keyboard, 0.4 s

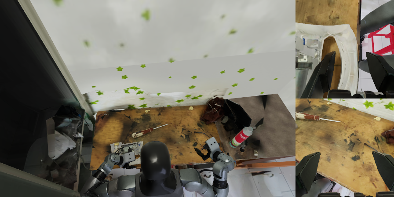R 286 959 337, -42 58 70, 87 3 50, 82. L -91 1096 281, 69 72 8, 14 -2 -99, 48. Camera 1145, -1 83 56, 100 1 0

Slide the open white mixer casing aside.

L> f11 x1
